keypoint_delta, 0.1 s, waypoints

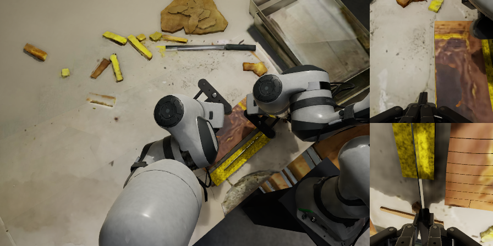R 345 906 327, 42 89 14, -63 18 76, 17. L 76 856 291, 32 91 27, 65 -1 -76, 0. Camera 943, 0 95 31, 100 0 0

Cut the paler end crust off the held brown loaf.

R493498514477509523499499499 L500500499496500504502500498
